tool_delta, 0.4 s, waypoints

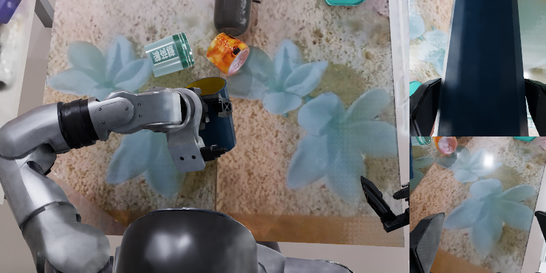R 268 699 134, -29 59 75, 94 3 34, 81. L 5 780 252, 37 89 27, -93 38 1, 70. Camera 897, 0 97 26, 100 0 0

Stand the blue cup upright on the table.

R500500500 L508465503513472546459
